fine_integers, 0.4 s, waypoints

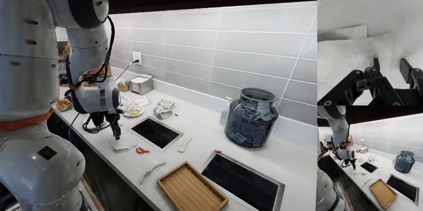R 324 308 14, -1 0 -100, 23 97 0, 38. Camera 35 -351 579, 59 64 -49, 72 -69 -2
32443,30847,1360,-3603,-31103,27,3767

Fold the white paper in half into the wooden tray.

32436,31318,495,-3633,-31243,-49,23
